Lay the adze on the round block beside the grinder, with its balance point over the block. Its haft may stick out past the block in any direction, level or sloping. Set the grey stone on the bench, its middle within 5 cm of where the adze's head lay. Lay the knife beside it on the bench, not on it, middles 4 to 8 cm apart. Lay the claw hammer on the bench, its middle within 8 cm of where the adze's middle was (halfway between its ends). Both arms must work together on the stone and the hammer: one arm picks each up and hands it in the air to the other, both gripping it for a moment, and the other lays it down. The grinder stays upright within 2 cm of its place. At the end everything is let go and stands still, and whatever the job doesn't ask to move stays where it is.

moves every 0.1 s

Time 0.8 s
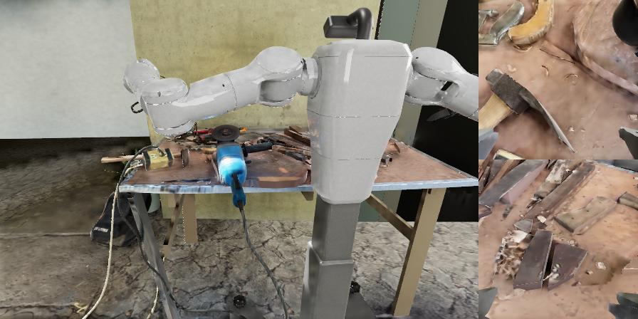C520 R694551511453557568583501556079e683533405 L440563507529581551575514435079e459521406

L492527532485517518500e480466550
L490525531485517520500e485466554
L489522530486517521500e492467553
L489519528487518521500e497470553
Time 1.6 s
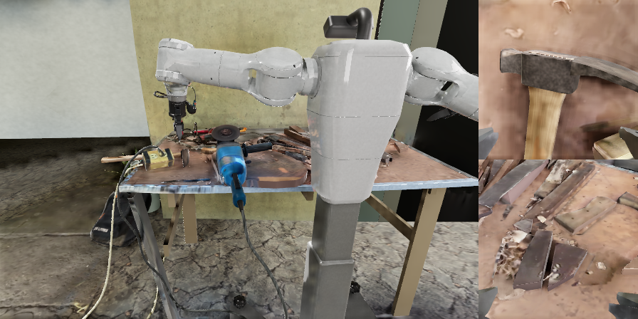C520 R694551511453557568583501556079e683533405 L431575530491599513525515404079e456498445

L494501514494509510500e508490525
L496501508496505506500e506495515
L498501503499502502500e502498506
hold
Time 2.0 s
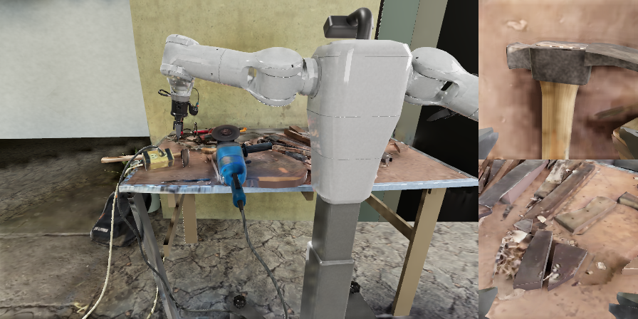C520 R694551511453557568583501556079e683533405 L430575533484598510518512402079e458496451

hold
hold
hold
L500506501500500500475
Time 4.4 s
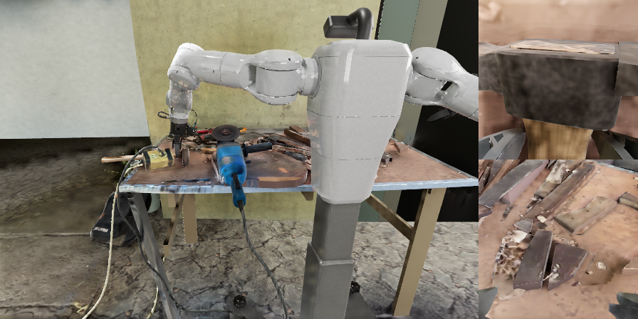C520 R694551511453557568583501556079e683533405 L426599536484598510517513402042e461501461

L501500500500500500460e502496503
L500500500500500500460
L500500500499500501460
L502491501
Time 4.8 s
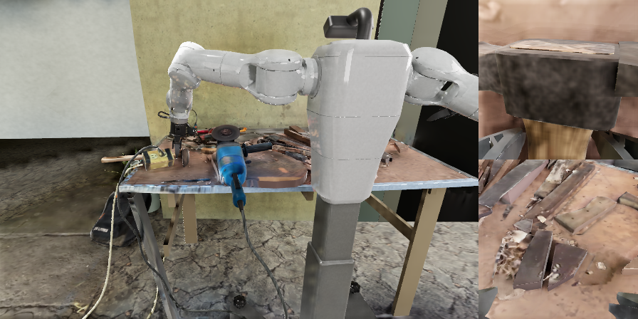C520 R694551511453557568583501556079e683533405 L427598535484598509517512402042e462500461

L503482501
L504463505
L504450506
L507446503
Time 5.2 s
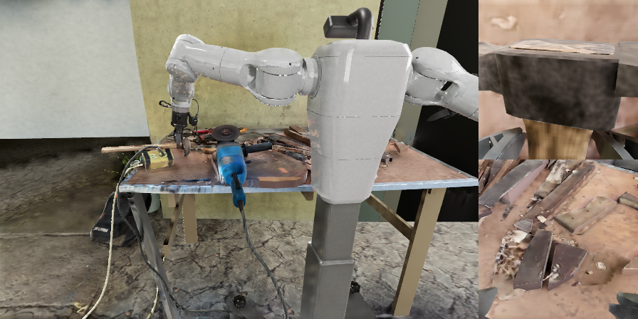C520 R694551511453557568583501556079e683533405 L429585535484598508517510402042e461495458

L508447497
L509448493
L510447494
L510447494
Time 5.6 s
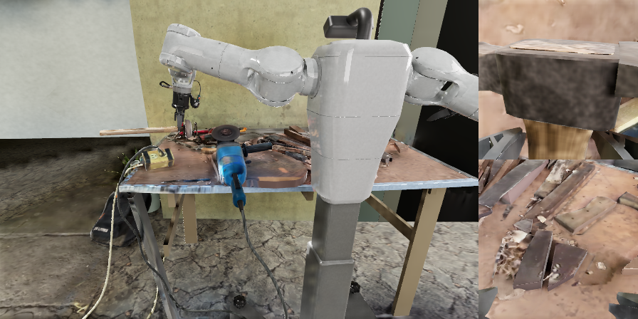C520 R694551511453557568583501556079e683533405 L433564531484598507517510402042e459489449

L510448494
L510448494
L510447494e504478487
L506467499e504482492
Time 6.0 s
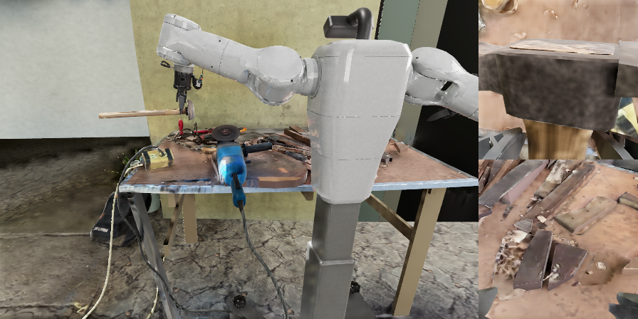C520 R694551511453557568583501556079e683533405 L437546528484598509517511402042e459484444

L500487501
hold
L500497501
L500497501
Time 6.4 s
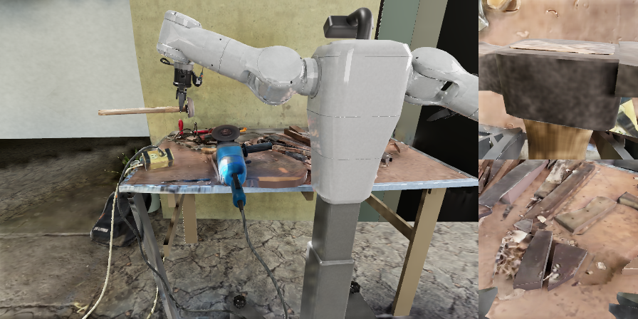C520 R694551511453557568583501556079e683533405 L437544527484598509517511402042e459483444

L500497501
hold
hold
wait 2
L506498505501502500490e501499500
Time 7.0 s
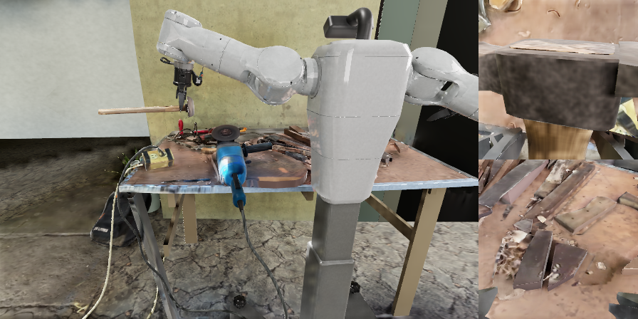C520 R694551511453557568583501556079e683533405 L437544528484598509517512402042e460481444

L522493518504508502490e504492504
L547487534506516504490e510483510
L572484542507523505490e516475515
L595486543508528505490e522470518
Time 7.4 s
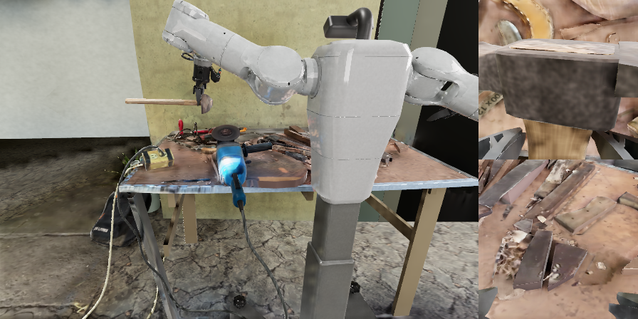C520 R694551511453557568583501556079e683533405 L460539543483596523491522403042e465474449

L614494533507532505490e528466519
L627505516505534504490e534464519
L629520493502534503490e539465518
L623533470499533503490e543467517
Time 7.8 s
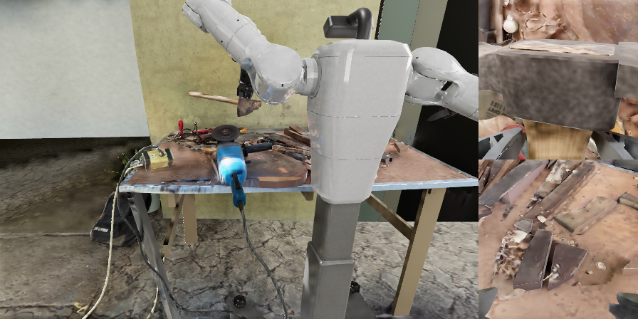C520 R694551511453557568583501556079e683533405 L512543547494593536446527421042e480460457

L607544449495530503490e545471515
L586550435492526502490e546475513
L563551428491521502490e544480510
L541547428491517503490e540484507
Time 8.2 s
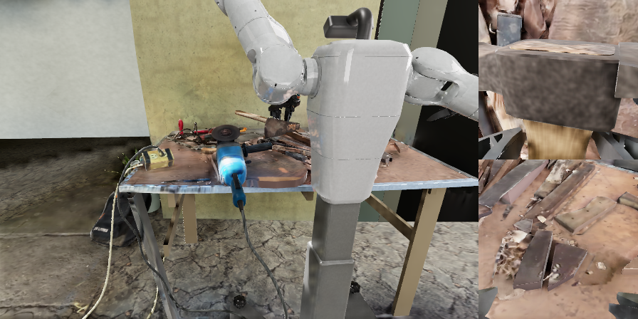C520 R694551511453557568583501556079e683533405 L547563521504596527420519443042e498450462

L524539435491513503490e534489505
L511528450493508503490e525493503
L504516470496504502490e514496501
L501505489e505499500
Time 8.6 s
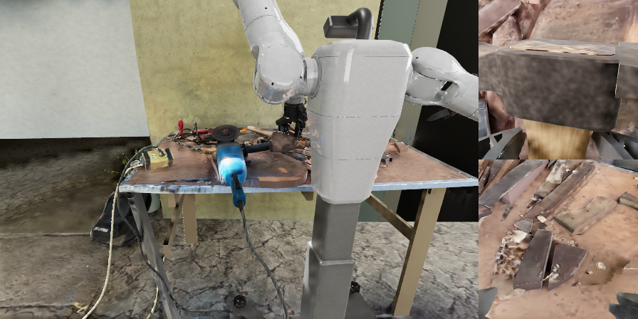C520 R694551511453557568583501556079e683533405 L552573503503598518414512450042e508447463

hold
hold
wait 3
L500506500
L500512500
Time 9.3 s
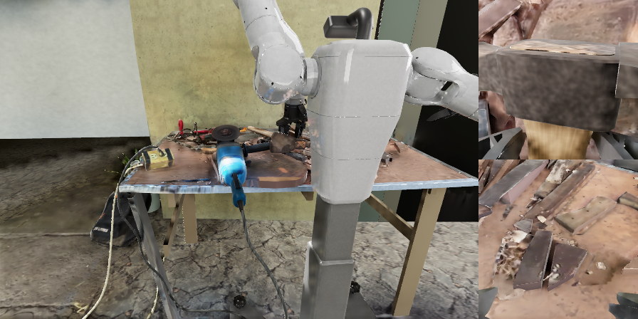C520 R694551511453557568583501556079e683533404 L552574503504598518414513450042e508447464

L499516499
L499516499
Re502490496 L499514500
Re502489495 L499514500
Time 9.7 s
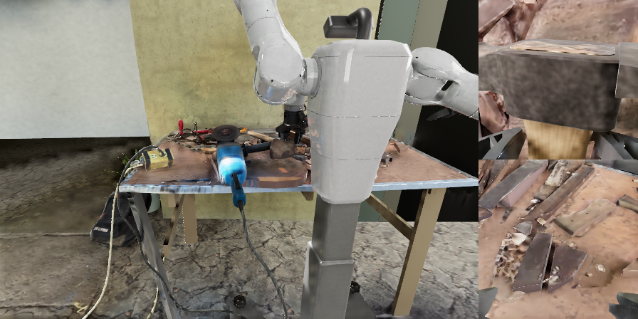C520 R694551511453556568583501556079e683532404 L552580503504598518414513450042e510450469

R500502499 L499515500
L499515499
L499515499
L499516499
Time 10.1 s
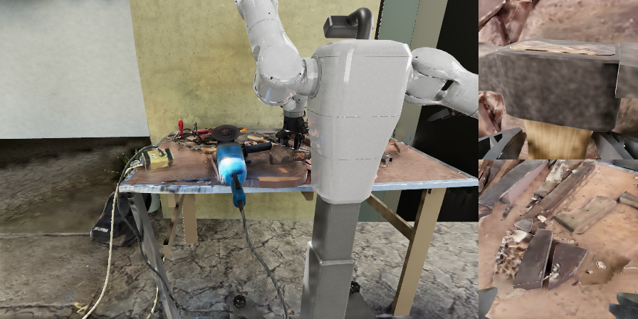C520 R694551511453557568583501556079e683531403 L552585503504598518414513450042e512453474

L498515499
Re501492497 L498513499
Re501492497 L499512500
L499509500
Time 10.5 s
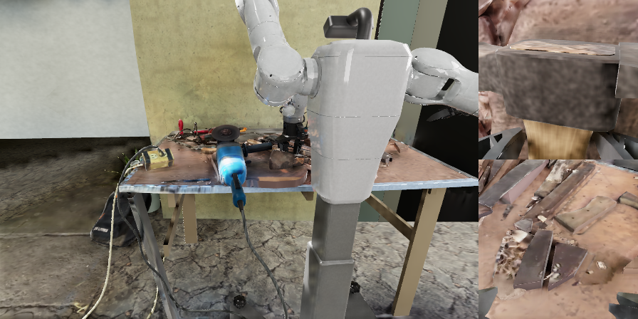C520 R694551511453557568583501556079e684529403 L552590503504598518414512450042e513456478

L499506500
L499503500500500500514
L499502499500500500511
L499501499500500500508
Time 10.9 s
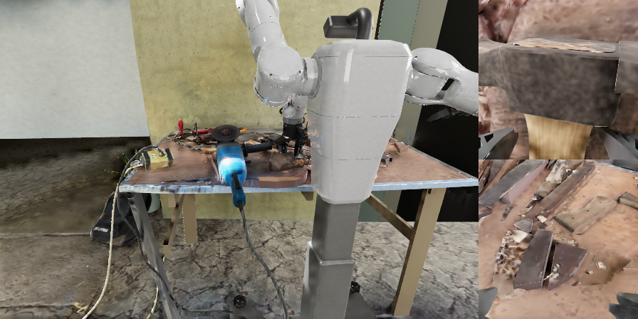C520 R694551511453557568583501556079e684529403 L552591504504598519414513450052e514457478

L499501498
L499502498
L499502498
L499496497
L499489496
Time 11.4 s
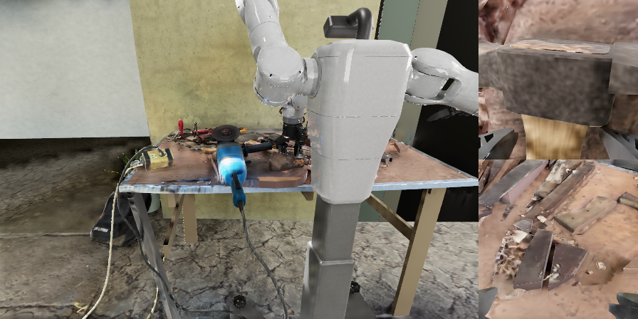C520 R694551511453557568583501556079e684529403 L552590503504598518414512450052e513456477

L500485497
L500487498
R490490509503501498474 L500482499
R480479517506502497474 L500476499
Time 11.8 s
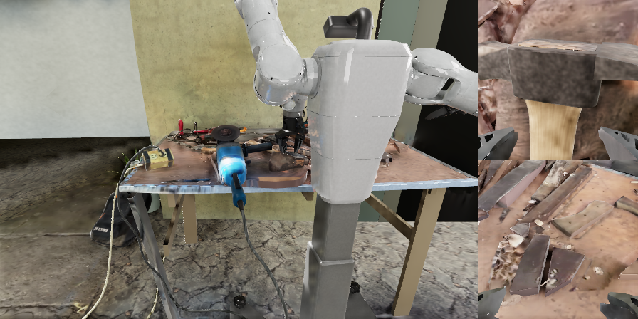C520 R692548514455556570583498555062e684529403 L551583502503598518414512450052e510452472

R478478516506502498486 L503476507497496495500
R482482513505502498500 L506480514494491490500
R484483513505502498500 L505481521493488488500
R484483513505502498500 L504482520492488488500
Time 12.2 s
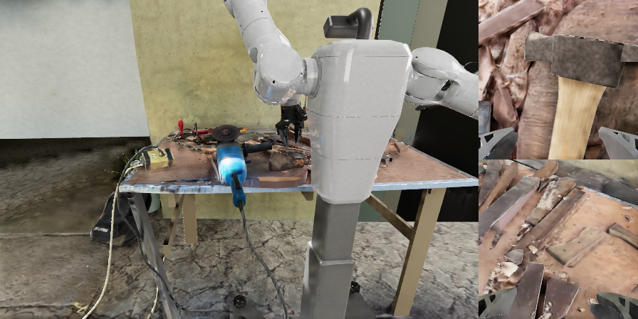C520 R684540520459552575585491552054e683532404 L553575507515598509423518438052e502451467

R483483512505502498500e496518509 L504482520493487489500
R483483512506502498500e496520511 L504482519493487489500
R483482514507502498500 L504482518492488488500
R483483513505502498500 L503483519492488488500
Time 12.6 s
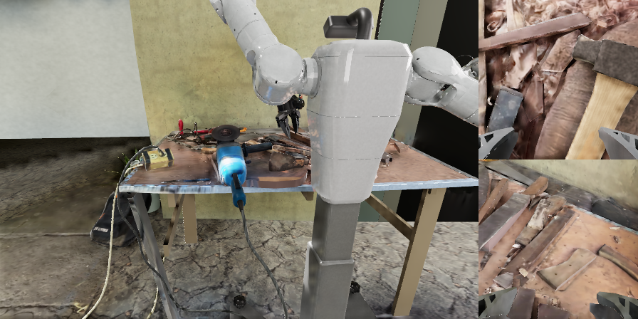C520 R679534525463548580586484549054e682537407 L555568513529596503437521425052e495454466

R482483513504501498500 L504483519492488489500
R482483514505501498500 L504483519492489489500
R482483514505501498500e501512516 L504482519493489488500
R482483513505501498500e501511517 L504482519493488488500
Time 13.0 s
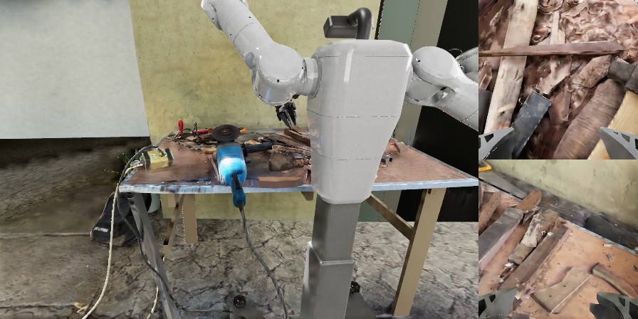C520 R671527531467543584587478545054e683540412 L557559521547588498457520412052e489459467

R482481514506501497500 L505482518492488488500
R481483514505501497500 L505482518492489488500
R481483514505501498500 L505483519492489489500
R481483513505501498500 L504483519493488489500
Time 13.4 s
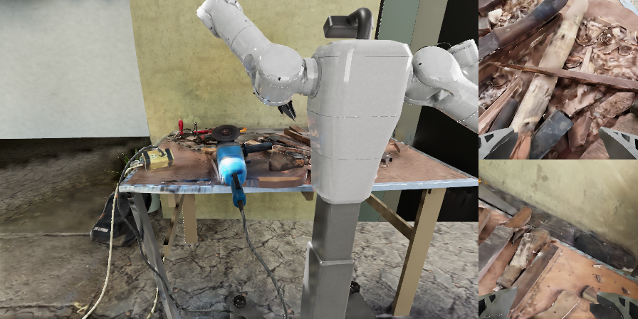C520 R664520537471538588587472540054e685542418 L559552528562579497476515404052e485463469

R485486510504501498500 L503486515493488488500
R488489508503500499500 L502489510492489488500
R494494504 L501496505495494494500
R498498501e502496499
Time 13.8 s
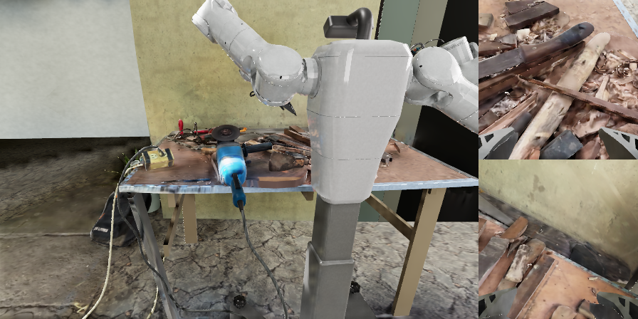C520 R660516540472535589587469539054e686542422 L560548532571571499490509401052e482467469

Re502496498
hold
hold
hold
R499500501e501498501
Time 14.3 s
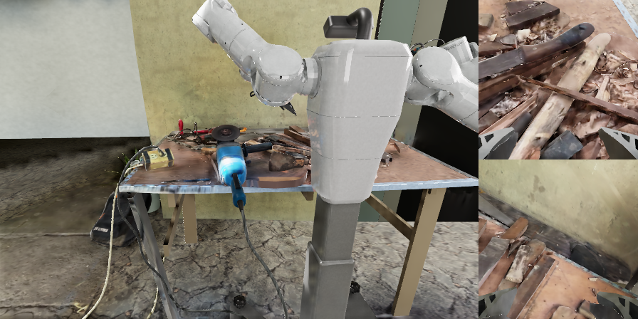C520 R660516540472535589587469539054e686540422 L560548532571571499490509401052e482467469

R496498504500500498500e504495502
R490496507501498496500e507489505
R482494511502496495500e510483507
R476494514502495495500e512478510
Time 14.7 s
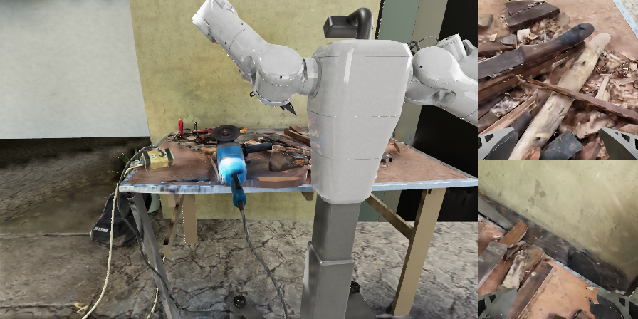C520 R656513544472534590584464540054e689535424 L560548532571571499490509401052e482467469

R469494516503494494500e513474513
R463495518503493494500e514470517
R456499519502492495500e513466522
R450502519502492495500e511463526
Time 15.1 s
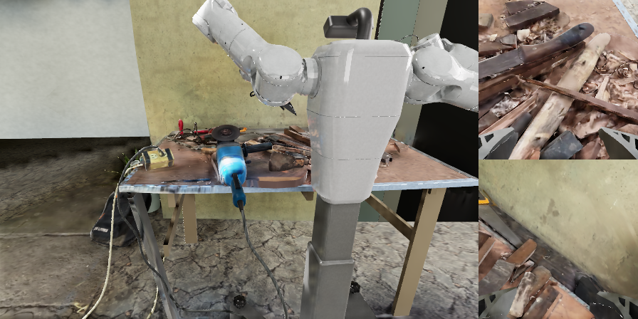C520 R640510552466531589577455545054e694523432 L560548532571571499490509401052e482467469

R444507517501492496500e509461531
R439512514499491498500e505461536
R436519511498492500500e500463540
R435526508497493501500e495465545
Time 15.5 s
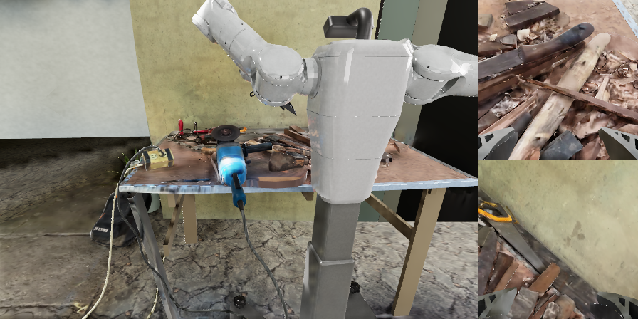C520 R615514558457530585572454552054e696507447 L560548532571571499490509401052e482467469

R434535502494494501500e490468548
R437541498492496501500e485470551
R441545493491497501500e479475551
R446552487490499501500e475481551
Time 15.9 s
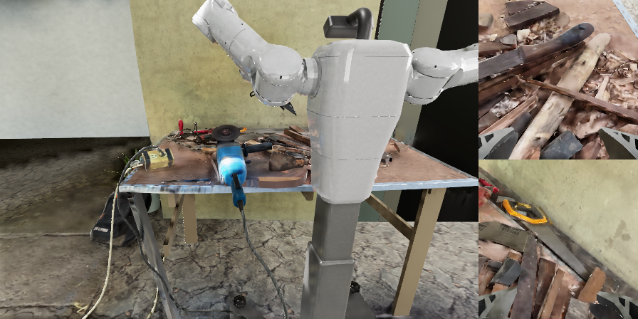C520 R591529558453537580572463559054e689496467 L560548532571571499490509401052e482467469

R452558481488501500500e470486551
R458562475487502499500e466491549
R466562471487503497500e463496546
R473562466487504495500e461501542
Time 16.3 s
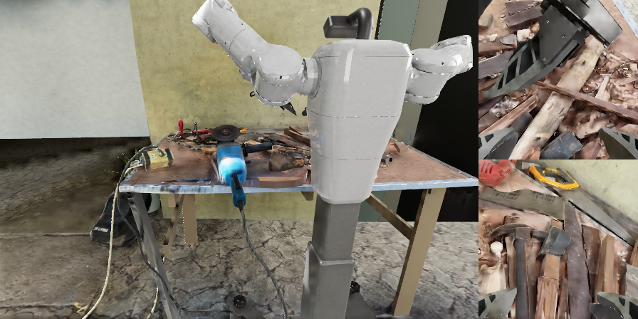C520 R576553549459551576575472560054e675492486 L560548532571571499490509401052e482467469

R480559464488505493500e460505538
R487556461488505492500e461508533
R493550460490504492500e463509527
R498543462491504491500e465510522
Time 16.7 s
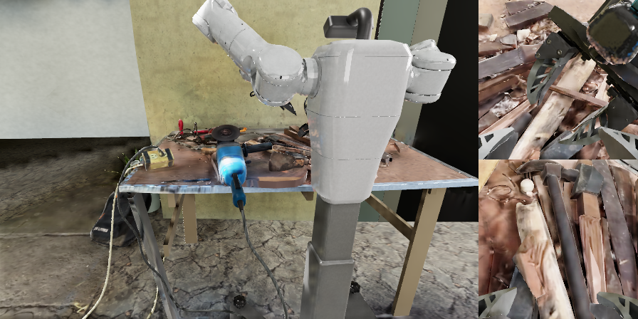C520 R572574534472566570577472557054e660495499 L560548532571571499490509401052e482467469

R501537465492504491500e468511518
R502529469494503493500e473510514
R504523474495502493500e478508510
R504516481497501495500e484507507
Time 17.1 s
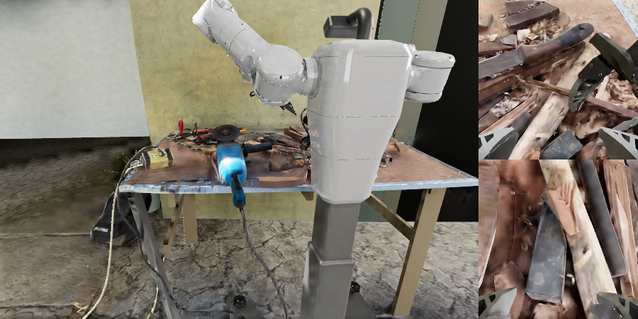C520 R574584523483573566577468556054e649498505 L560548532571571499490509401052e482467469

R501509489498500497500e491505504
R501505494e496502502
R500501498
hold
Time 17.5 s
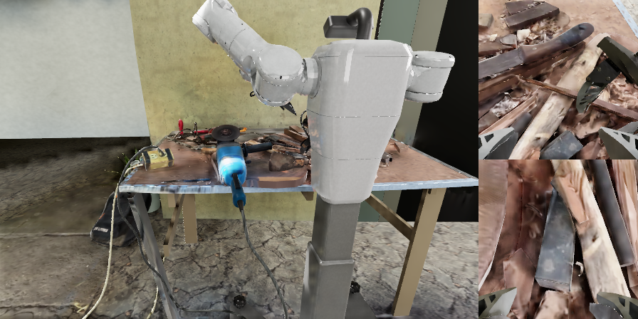C520 R574586521484575565576467556054e647499505 L560548532571571499490509401052e482467469

hold
hold
R497503504500504501487
R493505508499507502487
R493506507499506501493e479491505
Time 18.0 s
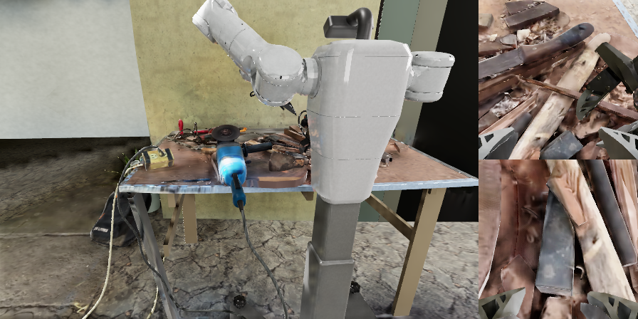C520 R573588522487575565580469552042e645500506 L560548532571571499490509401052e482467469

R495506508e480483503
R497506513
R499508514
R499510512e487488500
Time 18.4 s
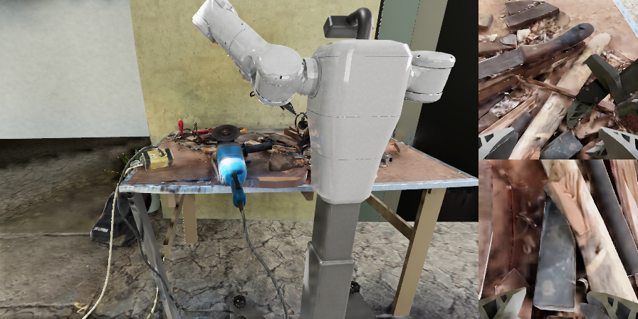C520 R571591526488575565581470551042e639497507 L560548532571571499490509401052e482467469

R499509509e483483500
R499505512
R499507512
R499510512e486491500
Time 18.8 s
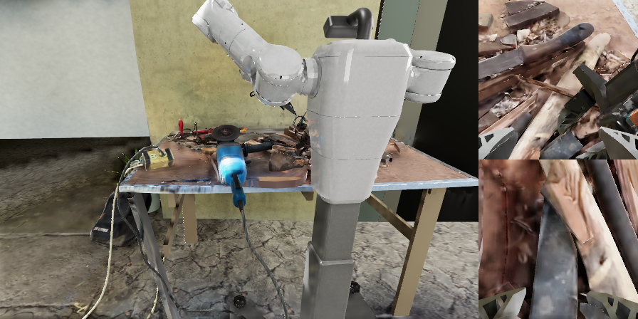C520 R570594530488575565581469551042e634493507 L560548532571571499490509401052e482467469

R499511511e482488500
R499505512
R501508509
R502512506
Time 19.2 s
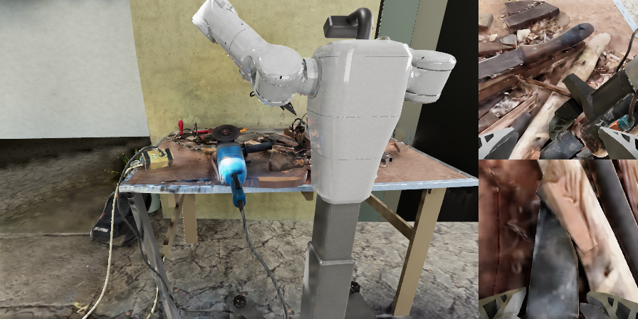C520 R570597534488575565580469551042e630491508 L560548532571571499490509401052e482467469

R502509503e487494499
R501505501e485489498
R501501504
R502502503500500500460
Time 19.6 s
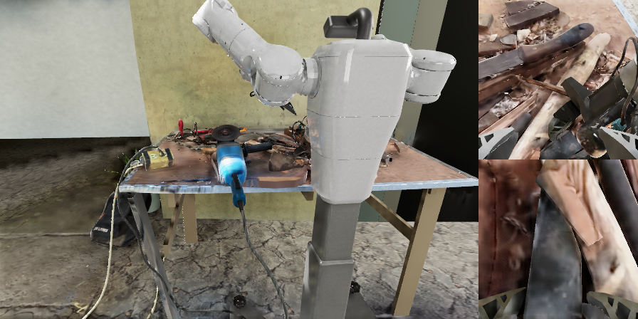C520 R570600534488575565580469551038e626490507 L560548532571571499490509401052e482467469

R500501501500500500460
R500500501500500500468e497497499
R500501500500500500468
R500501500500500500468
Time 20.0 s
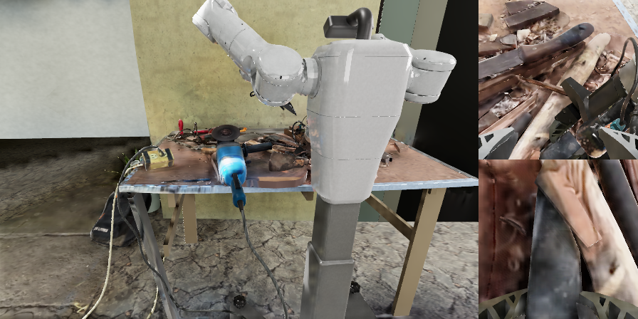C520 R570600535488575565580469551033e626489507 L560548532571571499490509401052e482467469

R499498498499492501490
R498495495498484502490
R503488495497485503490
R503481497497488504490
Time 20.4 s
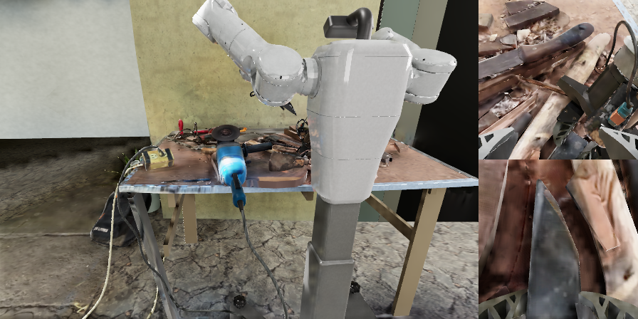C520 R569597532472577558569474568032e632483504 L560548532571571499490509401052e482467469

R503466499497489504490
R503454498497488504490
R503453504499487504490
R503460506499487503490
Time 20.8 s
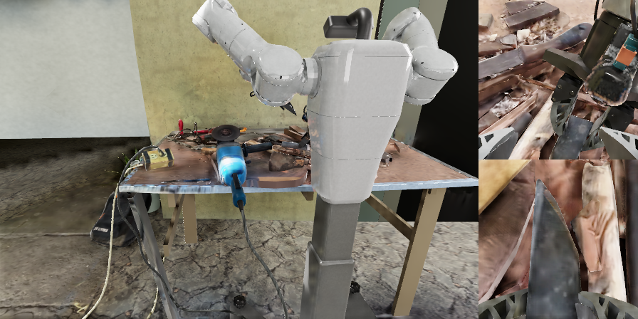C520 R570583530458578546555482582032e645470495 L560548532571571499490509401052e482467469

R504464506499487502490
R504464506499486502490
R505463508499487502490
R505463509499487502490
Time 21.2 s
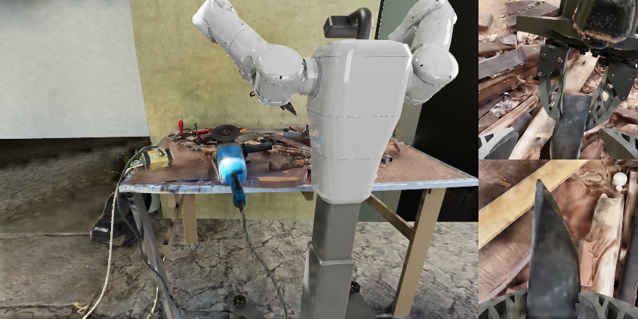C520 R571570529448579531535487593032e655462485 L560548532571571499490509401052e482467469

R504463508499486502490
R505463508499487502490
R504470508499487502490
R502477507499487503490
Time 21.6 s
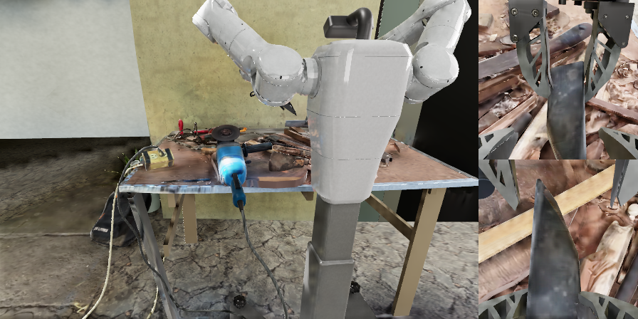C520 R572559530442579517516490598032e659459479 L560548532571571499490509401052e482467469

R501487505499493502490
R501494505
R500498502
R499498501
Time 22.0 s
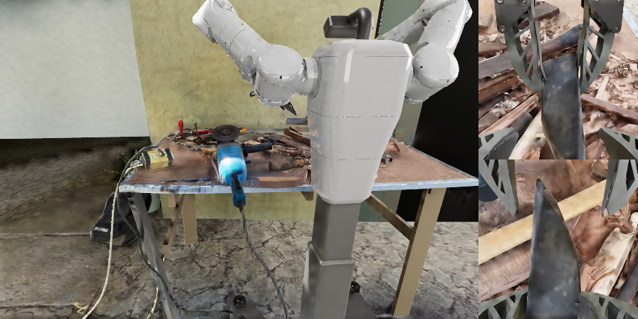C520 R573556531440579513510492599032e659459479 L560548532571571499490509401052e482467469

R499498501
R499498501
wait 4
R494494500
R488488501
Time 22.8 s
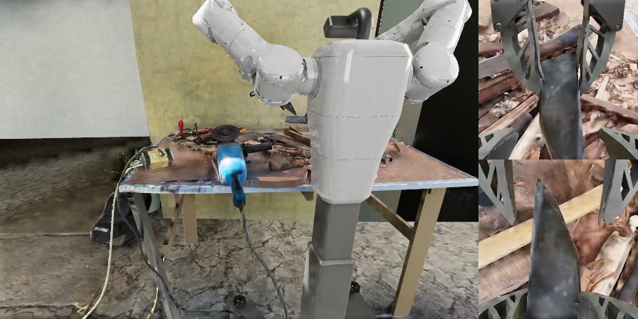C520 R571554532439579513511492599032e658459479 L560548532571571499490509401052e482467469

R484484501
R483483501
R487488501
R492492501
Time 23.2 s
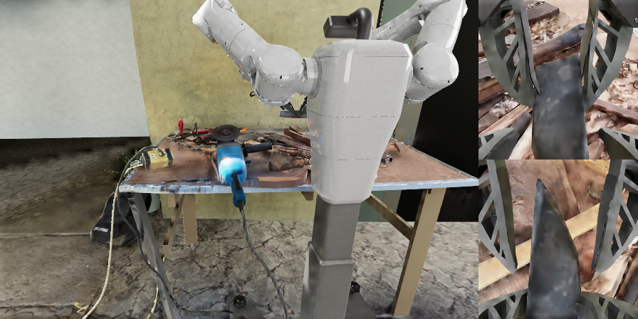C520 R565548532439578513511492599032e655457479 L560548532571571499490509401052e482467469

R497497500
R498499500
hold
hold
